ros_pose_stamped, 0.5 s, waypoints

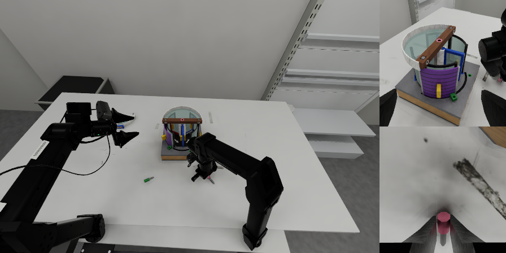R 241 -137 15, -9 -18 -98, 68 -73 7, 14. L 330 184 263, 47 -80 -38, -86 -51 1, 87. Camera -59 -33 739, 64 -1 -77, 2 -100 3
right_pose: {position: {x: 0.2405, y: -0.1368, z: 0.0149}, orientation: {x: 0.928, y: 0.360, z: -0.072, w: 0.067}}
right_gripper: {position: 0.0137}
left_pose: {position: {x: 0.3300, y: 0.1842, z: 0.2633}, orientation: {x: 0.724, y: -0.408, z: 0.482, w: 0.279}}
left_gripper: {position: 0.0872}

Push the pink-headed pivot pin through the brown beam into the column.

right_pose: {position: {x: 0.2417, y: -0.1359, z: 0.0305}, orientation: {x: 0.928, y: 0.360, z: -0.071, w: 0.062}}
right_gripper: {position: 0.0000}
left_pose: {position: {x: 0.3298, y: 0.1841, z: 0.2635}, orientation: {x: 0.723, y: -0.408, z: 0.482, w: 0.280}}
left_gripper: {position: 0.0878}
